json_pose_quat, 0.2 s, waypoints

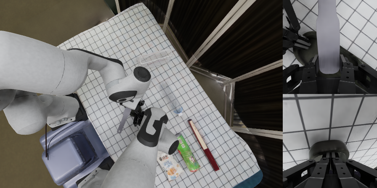R 360 0 31, -21 62 -75, -97 -7 21, 1. L 358 70 71, -30 -11 -95, -60 79 10, 35. Camera 379 -25 861, 8 14 -99, 87 -50 0
{"right": {"position": [0.360, 0.000, 0.031], "rotation": [0.155, -0.660, 0.665, 0.314], "gripper": 0.001}, "left": {"position": [0.358, 0.070, 0.071], "rotation": [0.162, 0.321, -0.933, 0.004], "gripper": 0.035}}

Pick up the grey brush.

{"right": {"position": [0.360, -0.001, 0.022], "rotation": [0.152, -0.660, 0.666, 0.314], "gripper": 0.000}, "left": {"position": [0.392, 0.094, 0.135], "rotation": [0.153, 0.364, -0.919, 0.010], "gripper": 0.000}}
